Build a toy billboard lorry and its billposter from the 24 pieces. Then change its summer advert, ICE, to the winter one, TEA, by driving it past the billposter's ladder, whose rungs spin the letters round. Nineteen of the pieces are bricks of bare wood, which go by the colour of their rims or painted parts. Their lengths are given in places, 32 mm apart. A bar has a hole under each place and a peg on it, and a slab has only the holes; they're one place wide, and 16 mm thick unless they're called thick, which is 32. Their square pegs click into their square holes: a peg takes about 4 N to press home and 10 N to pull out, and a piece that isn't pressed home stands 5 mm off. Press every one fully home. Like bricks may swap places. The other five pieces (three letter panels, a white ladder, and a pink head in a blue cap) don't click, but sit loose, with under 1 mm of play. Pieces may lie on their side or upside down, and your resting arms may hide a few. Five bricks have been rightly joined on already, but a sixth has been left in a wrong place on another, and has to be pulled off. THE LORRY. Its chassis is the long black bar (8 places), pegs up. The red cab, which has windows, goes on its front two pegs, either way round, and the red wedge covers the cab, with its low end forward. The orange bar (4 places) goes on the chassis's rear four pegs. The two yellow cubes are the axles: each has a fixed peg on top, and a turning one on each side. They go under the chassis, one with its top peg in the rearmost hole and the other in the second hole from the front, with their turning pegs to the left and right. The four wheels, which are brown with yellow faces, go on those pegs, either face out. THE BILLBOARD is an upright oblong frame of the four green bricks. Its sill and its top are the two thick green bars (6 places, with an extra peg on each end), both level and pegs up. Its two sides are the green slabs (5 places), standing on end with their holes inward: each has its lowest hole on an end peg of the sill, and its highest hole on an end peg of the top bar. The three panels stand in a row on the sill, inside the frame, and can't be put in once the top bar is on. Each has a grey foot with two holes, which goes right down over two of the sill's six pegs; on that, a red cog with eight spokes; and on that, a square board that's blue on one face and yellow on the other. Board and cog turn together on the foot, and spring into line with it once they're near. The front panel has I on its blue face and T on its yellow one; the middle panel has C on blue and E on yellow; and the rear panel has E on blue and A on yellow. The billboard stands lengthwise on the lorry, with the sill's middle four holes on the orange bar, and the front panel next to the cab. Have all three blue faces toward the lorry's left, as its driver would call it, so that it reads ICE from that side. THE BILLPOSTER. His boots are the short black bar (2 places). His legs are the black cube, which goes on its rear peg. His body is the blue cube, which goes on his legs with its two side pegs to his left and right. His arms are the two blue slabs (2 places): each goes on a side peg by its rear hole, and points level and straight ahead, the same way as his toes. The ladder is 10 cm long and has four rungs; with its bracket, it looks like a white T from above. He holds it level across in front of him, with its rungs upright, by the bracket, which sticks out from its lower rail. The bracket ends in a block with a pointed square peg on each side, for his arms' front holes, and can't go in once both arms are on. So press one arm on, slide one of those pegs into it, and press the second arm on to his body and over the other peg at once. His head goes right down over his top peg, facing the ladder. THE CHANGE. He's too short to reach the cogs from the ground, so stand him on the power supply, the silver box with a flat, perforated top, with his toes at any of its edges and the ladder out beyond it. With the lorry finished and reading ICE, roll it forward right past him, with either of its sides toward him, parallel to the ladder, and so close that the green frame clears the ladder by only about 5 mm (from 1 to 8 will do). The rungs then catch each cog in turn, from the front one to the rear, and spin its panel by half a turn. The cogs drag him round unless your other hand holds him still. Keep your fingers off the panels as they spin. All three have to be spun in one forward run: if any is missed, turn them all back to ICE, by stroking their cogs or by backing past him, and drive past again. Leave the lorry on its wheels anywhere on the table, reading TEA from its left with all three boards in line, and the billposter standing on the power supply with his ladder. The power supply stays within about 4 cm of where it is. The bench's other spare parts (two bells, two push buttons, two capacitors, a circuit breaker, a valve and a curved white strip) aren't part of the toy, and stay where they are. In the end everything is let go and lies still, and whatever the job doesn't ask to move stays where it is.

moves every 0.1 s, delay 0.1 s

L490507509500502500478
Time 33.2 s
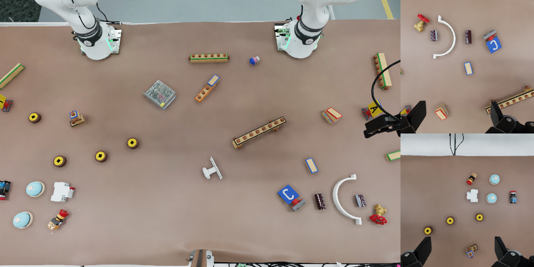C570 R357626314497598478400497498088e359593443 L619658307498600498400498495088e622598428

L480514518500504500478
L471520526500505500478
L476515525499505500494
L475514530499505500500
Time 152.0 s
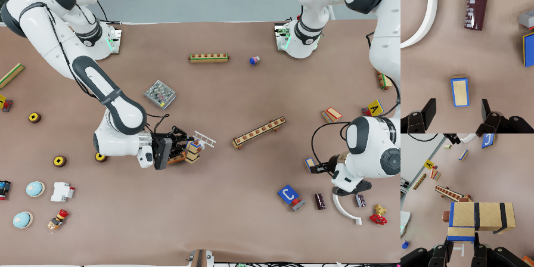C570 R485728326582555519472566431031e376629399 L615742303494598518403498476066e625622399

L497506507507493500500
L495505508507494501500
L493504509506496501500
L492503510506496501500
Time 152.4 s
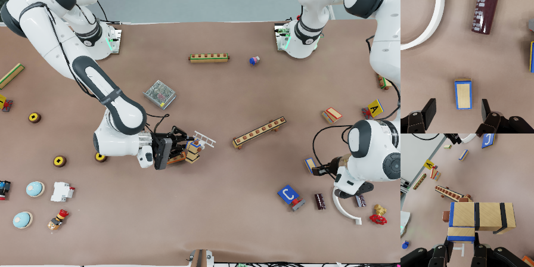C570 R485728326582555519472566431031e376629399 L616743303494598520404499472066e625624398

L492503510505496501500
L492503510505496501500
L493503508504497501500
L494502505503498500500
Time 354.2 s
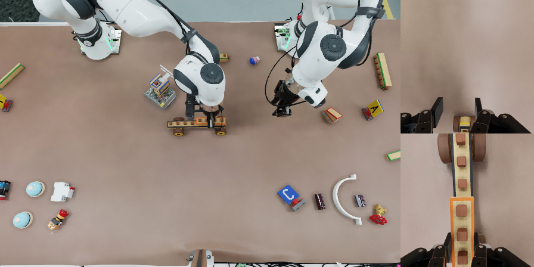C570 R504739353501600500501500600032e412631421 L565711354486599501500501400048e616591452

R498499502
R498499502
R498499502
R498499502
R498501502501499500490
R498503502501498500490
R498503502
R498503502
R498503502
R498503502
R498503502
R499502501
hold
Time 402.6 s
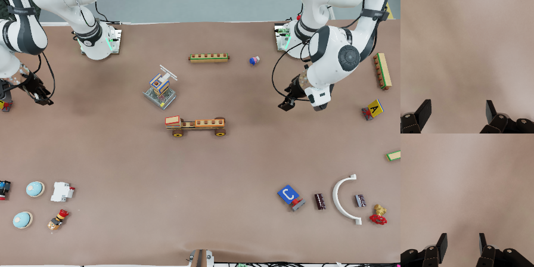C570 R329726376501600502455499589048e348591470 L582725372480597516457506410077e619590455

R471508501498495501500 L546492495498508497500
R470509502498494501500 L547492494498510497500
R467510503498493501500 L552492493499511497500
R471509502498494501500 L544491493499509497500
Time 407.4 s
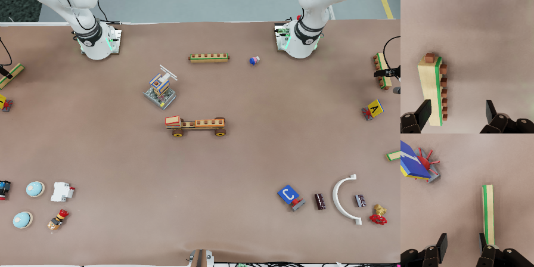C570 R257744420502600500419502558048e338596443 L707742414497588548400498497077e642597436

R473500503500497502500 L530506505501507497500
R475500501500498502500 L528505503501506497500
R477500501 L527504502501506497500
R478499500 L526503502501506497500
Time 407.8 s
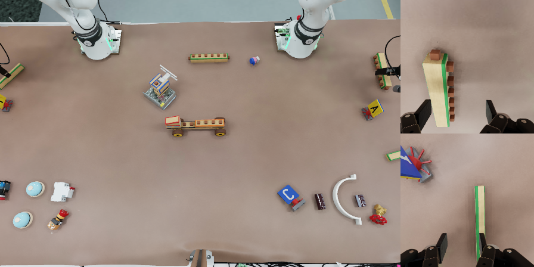C570 R254744422502600500418502557048e337597441 L711744416498587548400497501077e644599434

R478499500500498502500 L525503502501506497500
R478499500500498502500 L525503502501505496500
R479499499 L523502501501505496500
R481499499 L521501499501504496500
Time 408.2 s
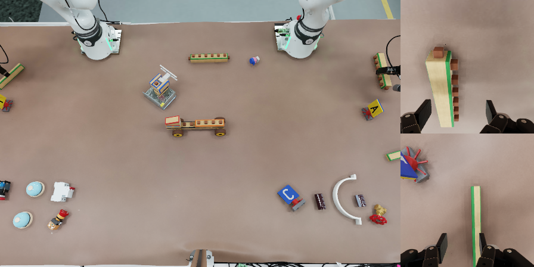C570 R253744422502600500418502557048e336598440 L713745418499587549400497503077e645599433

R482499498 L520500497500504496500
R483499497 L519500496500504496500
R483499497 L519500496500504496500
R483499497 L518499496500504497500
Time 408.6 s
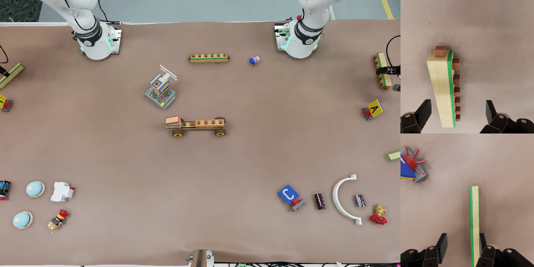C570 R252744422502600500418502557048e336598439 L714745418500587549400498504077e645600433

R485500498 L515500497500503497500
R489500499 L510500497
R494501500 L504501498
hold
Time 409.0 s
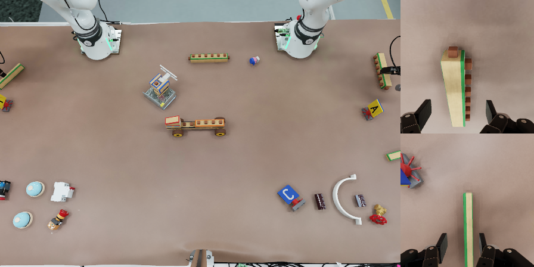C570 R248744422501600500417500556048e335599437 L718745418503587549400500506077e646600432

L498500499
R503499499
R503498499
R503498499
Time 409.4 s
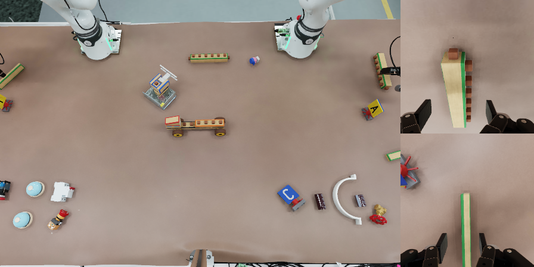C570 R248744422500600501417500556048e334600436 L718745418504587549400500507077e646600432

R503498499
R503498499
R503498499
R503498499
R503498499
R501509499 L500508506
R499518500 L501516511
R498526502 L502522514
R495524506 L501520513
R492525508503499502500 L500520512
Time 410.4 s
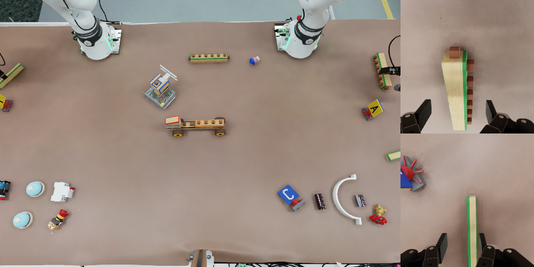C570 R249747420502600497417504556048e333601435 L718748420504587549400501506077e647601431

R491524507504499502500 L500518510
R491523505504499502500 L499516509
R490522505504499502500 L499515509
R489520505503499503500 L499514508
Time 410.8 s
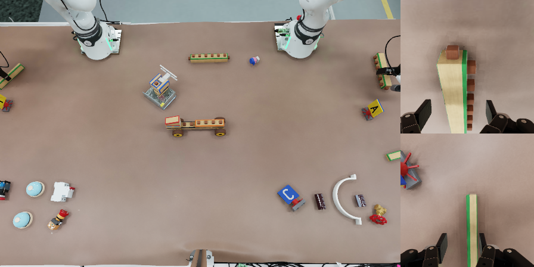C570 R250751421503600497417504556048e331602433 L719752422504587549400501506077e649603429

R488519505503499503500 L500513508
R489519505503500502500 L500513508
R489519505504500502500 L500512508
R489516505504500502500 L499510506
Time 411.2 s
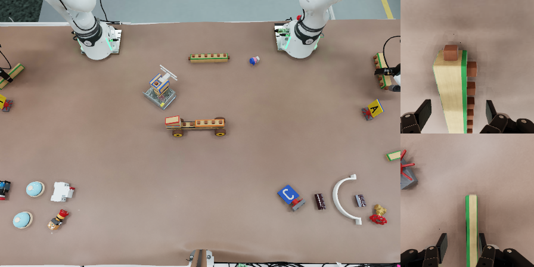C570 R250755421502600497417504556048e329604431 L719755424504587549400501506077e650604428

R489514505504499502500 L499507505
R490511505503499502500 L499505504
R490510504503499502500 L499504503
R490509505503500502500 L499504503
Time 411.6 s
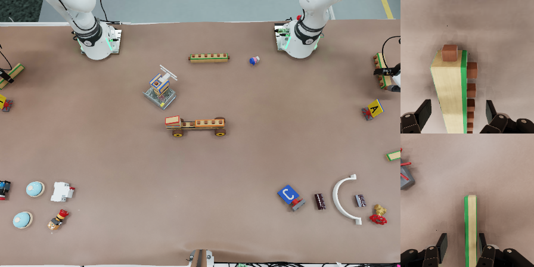C570 R249756421502600498417503555048e329605430 L719756424504587549400501506077e651604427

R490509505503500502500 L499504503
R492509504503500502500 L499503503
R494508503 L499503503
R497505501 L500501502
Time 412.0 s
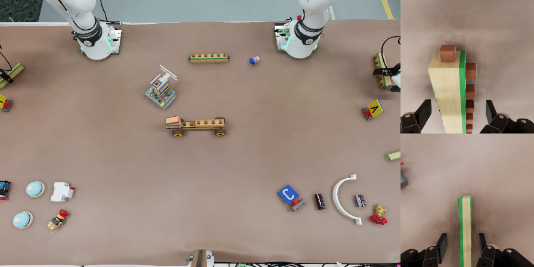C570 R248757422501600499417501556048e328606428 L718756424503587549400500506077e651605427

R499502500
hold
R501497499
R501496499
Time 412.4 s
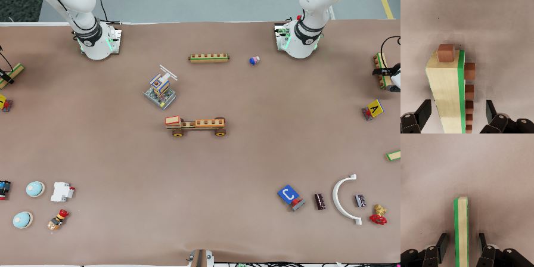C570 R247759422500600501417500555048e327608426 L718757425503587549400500506077e651605427

R502496499
R502496499
R502496500
R502497500
R502497500
R502497500
R502498501
R503499501
R504500502
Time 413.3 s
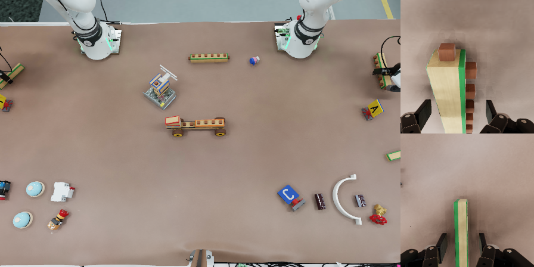C570 R246758422500600500417500555048e327607427 L719757425504587549400501506077e651605427

R504501502
R503500501500500499460 L500499500500500500460
R502500501500500499460 L500499500500500500460
R501500500500500499460 L500500500500500500460
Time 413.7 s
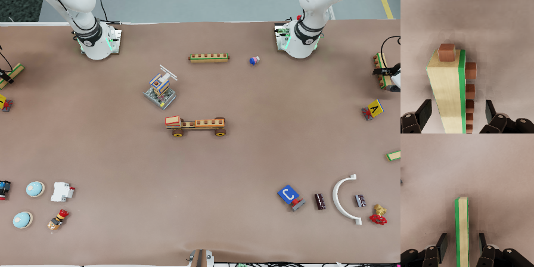C570 R247758422500600500417500556033e327607427 L719757425504587549400501506061e651605426

R501500500500500499467 L500500500500500500460
R501500500500500499483 L500500500500500500460
R501500500500500499484 L500500500500500500460
R500500500500500500484 L500500500500500500460
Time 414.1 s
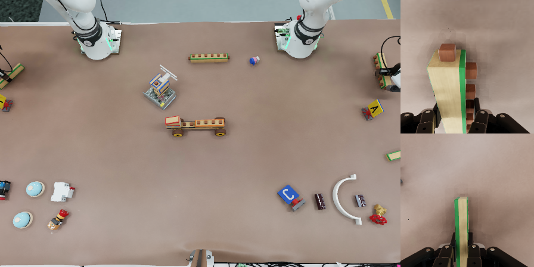C570 R247758422500600500417500556017e327607427 L719757425504587549400501506044e651605427

R500500500500499500484 L500500500500500500460
hold
R500487500 L500487500
R500474500 L499474500
R505454498 L496453497500500502490
R512439494500500499490 L491434494499500503490
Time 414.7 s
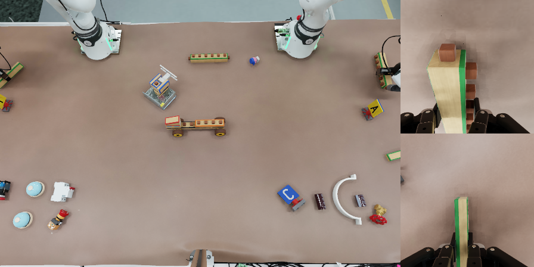C570 R246755423501600501416500555017e329605430 L719755425504587550400501507044e650603428

R521427489499500498490 L486420489498501505490
R528422485498500497490 L483412487497502506490
R530420484497500497490 L480410486497503507490
R531420483495500497490 L478412485497503507490
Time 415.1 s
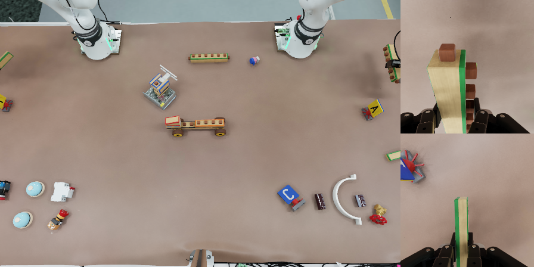C570 R250732423503600505415500553017e338596450 L716731421501587549400496508044e642595443

R530420482494501497490 L472419480496505509490
R527419482494501497490 L465425474496506512490
R523426482496500498490 L460441470495506514490
R517434484498500499490 L457456467494506515490
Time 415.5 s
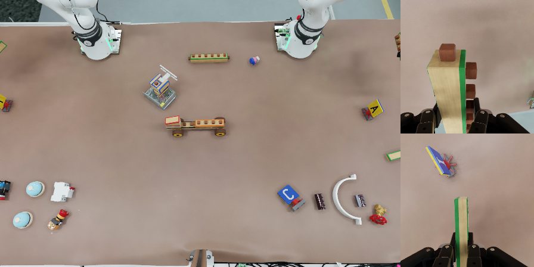C570 R261711419510599499415509551017e343592479 L709709416495588546402488514044e636591457

R513443487 L458467467494506515490
R506460490503501502490 L466478474496505512490
R509464489504501501490 L465483474496505513490
R513465487504500500490 L462487472495505514490
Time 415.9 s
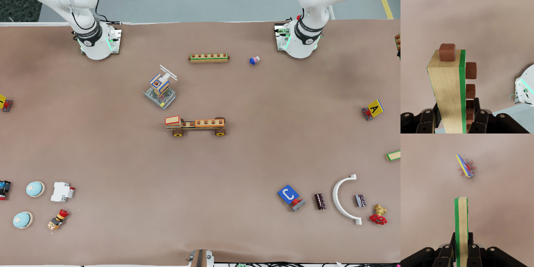C570 R267697416514599497414513549017e347594490 L699702409488589543405478520044e633591460

R518462484504500498490 L457487468494506516490
R514466485 L464488473495505513490
R519468480501501498490 L463489472494506513490
R526470475500501496490 L461491470494506514490
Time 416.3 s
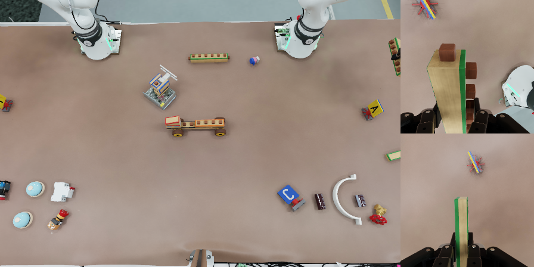C570 R272689414516599501413514547017e348595492 L689701402480590540409468527044e633591459

R533469471500500494490 L457492467493506516490
R527474473500501495490 L464493472494505513490
R529477470500501495490 L464493472494505513490
R532480468500500494490 L462494470494506514490
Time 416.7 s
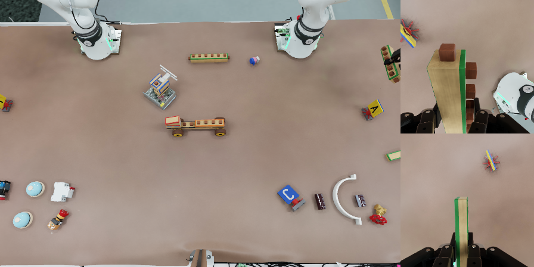C570 R280683410522598501413519545017e349595493 L680701395472589535415460534044e633591459

R537481466500500493490 L457494467493507515490
R531483470501500494490 L464494471495505513490
R532486469501500494490 L464495471495505513490
R534488468501500493490 L462496470495506513490
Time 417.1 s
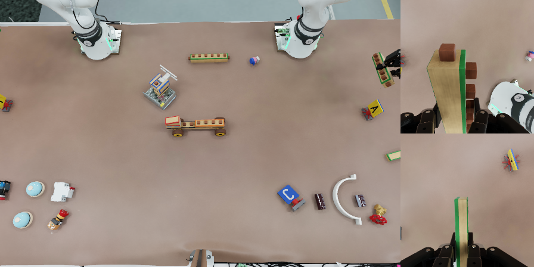C570 R290680404529596501413526542017e348595492 L669700388464588531422454542044e632591458

R538490465501500493490 L458496468494506514490
R531492468501500494490 L464496472495505512490
R532493468501500494490 L462496472495505512490
R534495467502500494490 L460496472494505513490
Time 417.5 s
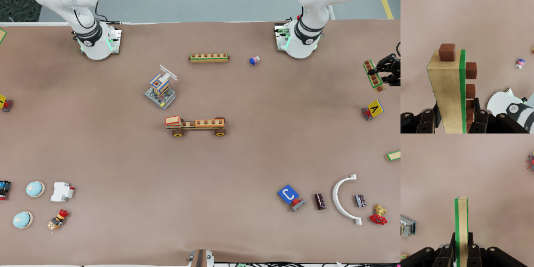C570 R302677397537593500414534538017e346595491 L658700381456586528431448550044e632591456

R539497465502500493490 L455496469493506514490
R532499468503501495490 L463496474494505511490
R533501468503500494490 L461497475494505511490
R536502468503500494490 L458497474494504511490
